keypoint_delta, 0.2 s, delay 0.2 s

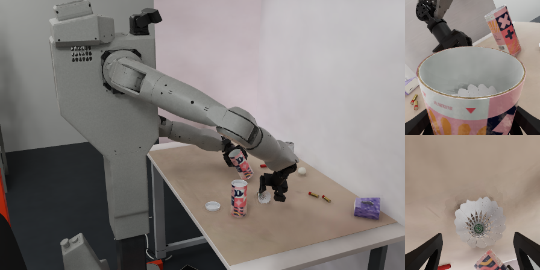R 294 880 1664, -28 86 43, -96 -22 -17, 73. L 183 831 1890, 25 5 -97, -85 48 -19, 67. Camera 941, 0 34 94, 100 0 0

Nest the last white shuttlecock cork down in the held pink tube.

R488531516484498495515504500 L500500500506497502494503499
